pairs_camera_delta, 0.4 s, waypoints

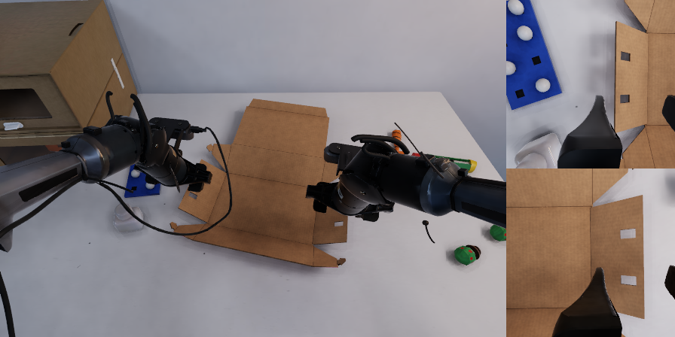R 172 75 591, 9 33 94, 97 17 -16, 60. L -141 26 627, 10 31 95, 98 16 -15, 61. Camera 575, -1 -65 -76

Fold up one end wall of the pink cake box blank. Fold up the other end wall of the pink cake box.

R: position x=+0 y=-1 z=+0 rotation rx=+0.1 ry=+0.1 rz=-0.5 grip=-1 | L: position x=+10 y=-2 z=+13 rotation rx=-0.8 ry=-0.1 rz=+0.8 grip=-1
